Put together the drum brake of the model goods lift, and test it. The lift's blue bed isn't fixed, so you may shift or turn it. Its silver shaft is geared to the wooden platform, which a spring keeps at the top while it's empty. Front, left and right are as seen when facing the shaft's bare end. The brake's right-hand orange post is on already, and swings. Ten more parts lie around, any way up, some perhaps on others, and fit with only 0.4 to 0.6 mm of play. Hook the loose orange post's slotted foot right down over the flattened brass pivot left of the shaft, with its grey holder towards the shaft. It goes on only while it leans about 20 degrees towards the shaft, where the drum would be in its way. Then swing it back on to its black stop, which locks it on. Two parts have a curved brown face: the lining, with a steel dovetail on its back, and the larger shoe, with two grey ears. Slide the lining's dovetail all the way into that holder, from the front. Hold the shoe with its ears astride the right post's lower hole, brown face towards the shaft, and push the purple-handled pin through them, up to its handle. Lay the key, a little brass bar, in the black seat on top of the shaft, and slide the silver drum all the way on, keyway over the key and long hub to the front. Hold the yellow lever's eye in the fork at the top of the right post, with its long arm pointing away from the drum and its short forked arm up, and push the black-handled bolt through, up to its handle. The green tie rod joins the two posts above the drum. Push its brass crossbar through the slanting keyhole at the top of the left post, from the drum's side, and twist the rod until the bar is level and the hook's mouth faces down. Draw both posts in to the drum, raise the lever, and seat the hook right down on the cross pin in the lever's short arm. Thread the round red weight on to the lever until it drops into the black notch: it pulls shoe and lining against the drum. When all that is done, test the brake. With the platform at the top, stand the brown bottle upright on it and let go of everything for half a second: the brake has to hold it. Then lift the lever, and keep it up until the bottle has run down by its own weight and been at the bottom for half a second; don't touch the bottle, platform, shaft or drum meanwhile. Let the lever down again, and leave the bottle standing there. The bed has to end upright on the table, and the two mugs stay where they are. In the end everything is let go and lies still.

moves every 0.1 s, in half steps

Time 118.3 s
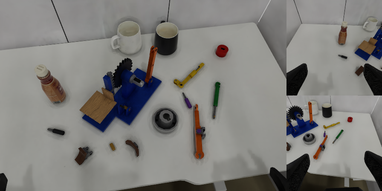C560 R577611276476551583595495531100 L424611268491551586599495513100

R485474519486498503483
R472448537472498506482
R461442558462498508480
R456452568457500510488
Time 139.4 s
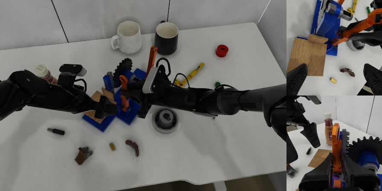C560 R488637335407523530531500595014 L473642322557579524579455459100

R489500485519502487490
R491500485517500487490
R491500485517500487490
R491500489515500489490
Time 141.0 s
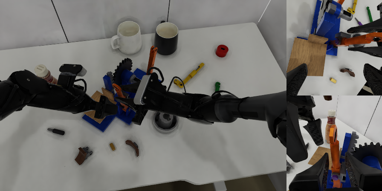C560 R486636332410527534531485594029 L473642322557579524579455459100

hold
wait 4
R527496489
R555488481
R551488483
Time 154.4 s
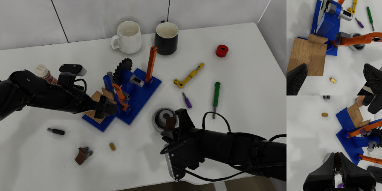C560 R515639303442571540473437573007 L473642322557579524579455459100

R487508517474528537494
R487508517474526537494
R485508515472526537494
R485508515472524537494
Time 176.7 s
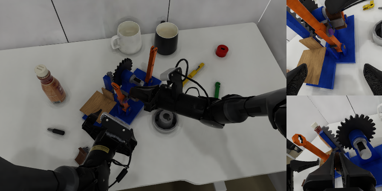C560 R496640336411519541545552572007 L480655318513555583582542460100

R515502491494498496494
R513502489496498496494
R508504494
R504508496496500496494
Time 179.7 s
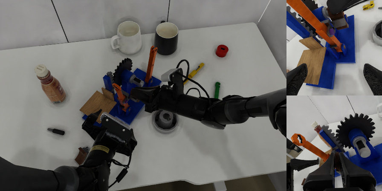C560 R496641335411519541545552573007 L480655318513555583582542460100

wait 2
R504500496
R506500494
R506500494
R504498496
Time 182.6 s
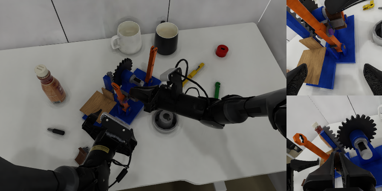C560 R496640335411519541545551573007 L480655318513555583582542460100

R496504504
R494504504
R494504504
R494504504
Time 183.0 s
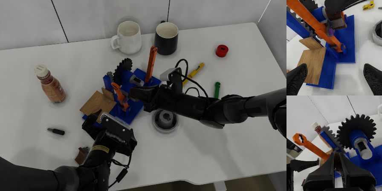C560 R496640335411519541545552573007 L480655318513555583582542460100

R494504504
R494504504
R494502502
R494502502
R494502502
R494502502
R494502502
R494502502
R494502502
R494502502
R494502502
R494502502496498498495
R492502502494498496494
R494502502494498496494
hold
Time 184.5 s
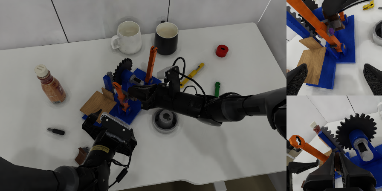C560 R494641336411522541546553571007 L480655318513555583582542460100

R502502496
R502500494
R504500494
R504502496
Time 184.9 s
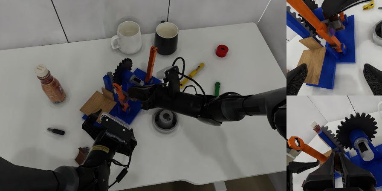C560 R494641336411522540545553571007 L480655318513555583582542460100

R504502496
R502500496
R502500496
R502500496
hold
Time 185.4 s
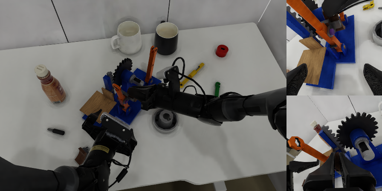C560 R494641336411522540545553572007 L480655318513555583582542460100

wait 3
R494500504502500502495
R490500507
R485500511504502502494
R481500515
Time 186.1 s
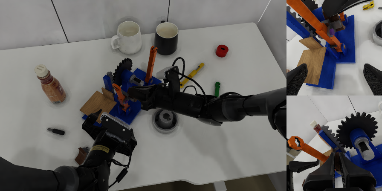C560 R494641336411522540546553571007 L480655318513555583582542460100

R483498513
R481498515506502502495
R481500515506502502494
R483500513
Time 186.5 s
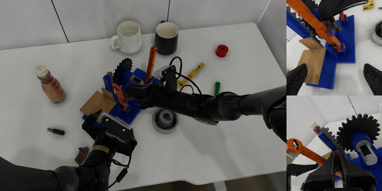C560 R492641337411521541546553572007 L480655318513555583582542460100

R487498511
R489500509
R492500508
R492500508
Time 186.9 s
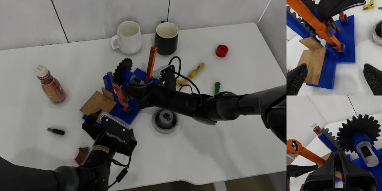C560 R492641338411521541546552572007 L480655318513555583582542460100

R492498508
R494500506
R498500504
hold
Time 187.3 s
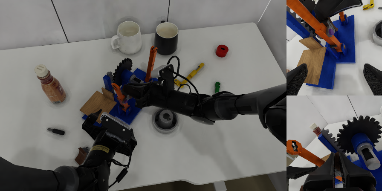C560 R491641338411520541546552572007 L480655318513555583582542460100

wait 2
R500500502500500500518
R500500502500500500518
R500500500500500500513
hold
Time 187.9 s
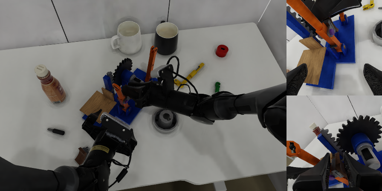C560 R490641339411520541546552573023 L480655318513555583582542460100

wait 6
R529494488 L493492486488506491495
R553488477 L484484471479512483495
R574494472502508494500 L475480449469520476491
R583502477505518488500 L468484434463522478494
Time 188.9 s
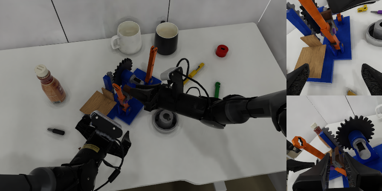C560 R496640336412520542546552572023 L479652315521560577583531453092

R583516481507526480505 L464492422461524484489
R585524491507532476505 L463498414461524488491
R564524498505526480500 L472504432470520494495
R564530496501526478500 L466510430470518500490
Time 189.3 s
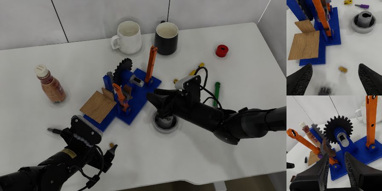C560 R510641333422527557562543565028 L473650303536571560578511439079

R569536490499526474500 L458514428468518504490
R561534489499522476500 L464512434472514506495
R567538488499522474506 L459516440469514512489
R573540484498524470506 L453514443467512518489
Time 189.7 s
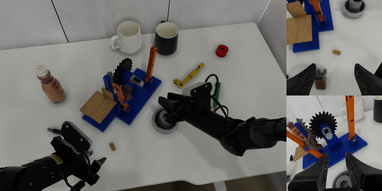C560 R520645332434535566575533557032 L467652293538581545573503432065

R561536483497520474500 L456512456471508516494
R567540486496520472505 L455504476473506521493
R573544484494522470505 L454498491473504523493
R561538483493516474500 L460496498477502521500
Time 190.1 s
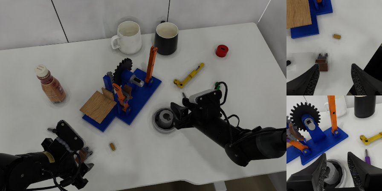C560 R531650330448544573585522547037 L461652290531590531571500430055

R559538487493516474505 L463500514475502523500
R555536489493514474505 L469500526477500523500
R551536489493514474500 L472498535477500521500
R541530488493512480500 L477500525483498517500
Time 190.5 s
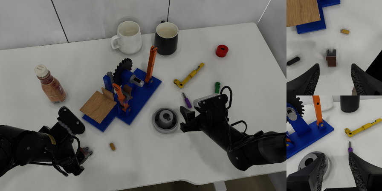C560 R539654329461551576591511540042 L457651295521596521571500429055

R532528496493510484500 L483502509487498509500
R526526499493508486500 L488504499492498506500
R522528501493508486500 L490504495
R518528503493508486500 L492504496
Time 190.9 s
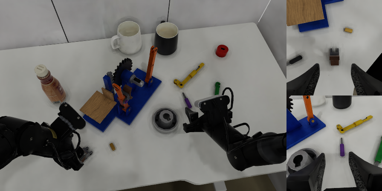C560 R542656329467554577593506536042 L456651296519597518571499430055

R514524507493506488500 L494502498
R512522507493506490500 L494502498
R512522507493506490500 L494502498
R510522505495504490500 L496502498
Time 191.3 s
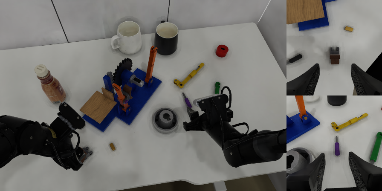C560 R545658331474558578595501531042 L455651295518597517571499430055

R506518500494502494500
R502514498
R500510498
R500510498
R500510498
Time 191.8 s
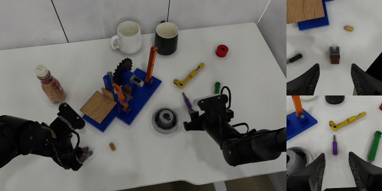C560 R545659331476558577595499530042 L455651295518597516571499430055

R498510498
R498508498
R498504498
hold
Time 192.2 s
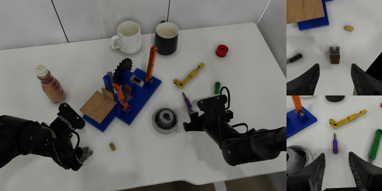C560 R545660330476560576595499530042 L455651295518597516571499430055

hold
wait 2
R495512518502500500500 L506520504
R490522532 L510538509
R492520538 L509542511
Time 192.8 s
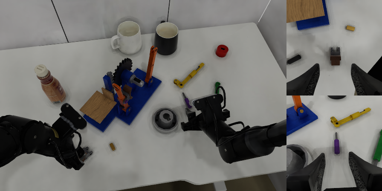C560 R544663332475561575595498532042 L455653296517597516572499430055

R494514538506504504500 L510540509
R496510534506504504500 L510534507
R498508530506504504500 L512530505
R499506526506504504500 L512526503
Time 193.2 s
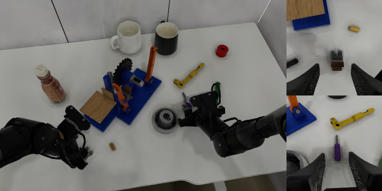C560 R542666337475560576595498532042 L456660298516597516572499431055

R501504522504504504500 L510522503502500498500
R501502518504504502500 L508516500
R501500518 L508516500502500498495
R501502518 L510518499502500496495
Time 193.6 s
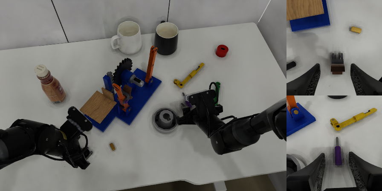C560 R541668339475560576595499532042 L456662298516597517572500431052

R503504520 L510520499
R505502514 L508514498
R505498510 L506508498
R504494508 L504504496
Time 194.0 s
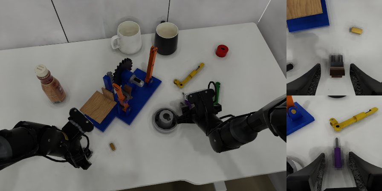C560 R541669340476560576595498532042 L457664299517597517572499431051

R504494508 L504502496
R504494506 L504502496
R506494506 L504502496
R506496504 L504502496
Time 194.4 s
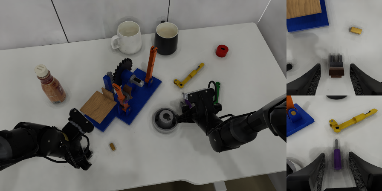C560 R542669341476559577595498531042 L457664298518597517572499431051

R504496502
hold
hold
hold
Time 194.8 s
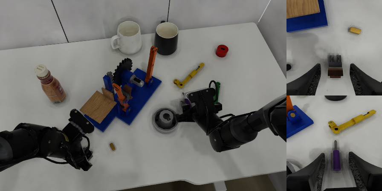C560 R542668341476558577595499531042 L457665298518597517572499431051

R500500500500500500460 L500500500500500500460
R500500500500500500460 L500500500500500500460
R500500500500500500474 L500500500500500500465
R500500500500500500491 L500500500500500500478
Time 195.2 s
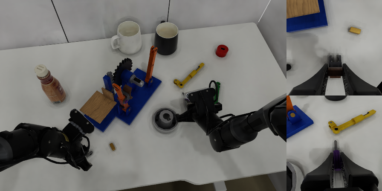C560 R542668341476558577595499531011 L457665298518597517572499431024

R500500500500500500491 L500498502500500500478
R500500500500500500491 L500498500500500500478
R500482498 L500482500
R500466498 L500464500
R500452498 L500450500
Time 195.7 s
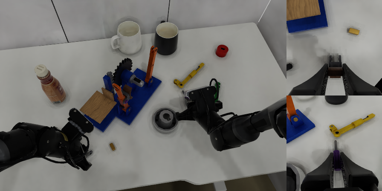C560 R541665342475557578595499531011 L458662298519597517572499431024

R502450496 L500442502
R502468494 L498458502
R500486494 L498476504
R500498496 L498488504
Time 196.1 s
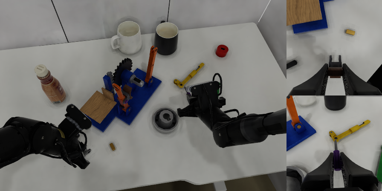C560 R542660342476558578595499530011 L458657297519597517572498431024

R498500496 L500490504
R498498496 L500490506
R498498496 L500490506
L498492504
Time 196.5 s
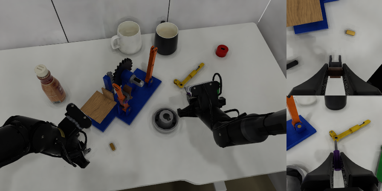C560 R542660341476558578595499530011 L458656298518597517572498431024

L498496502
hold
hold
hold
